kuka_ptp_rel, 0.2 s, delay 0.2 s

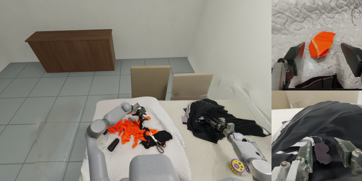R joints -130 -9 61 63 99 9 -27, 596 -650 103, 87 12 -47, 14 -99 1, 40. L joints 145 75 -87 -56 -82 12 40, 658 -60 81, 16 -65 -74, -97 -24 0, 59. Camera -57 47 1202, 69 0 -72, -3 -100 -2

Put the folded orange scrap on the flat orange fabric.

R: GRIP(41.4)
L: PTP_REL {A1 1.45, A2 -0.27, A3 -2.30, A4 0.35, A5 2.21, A6 0.89, A7 -0.03}
L: GRIP(60.1)
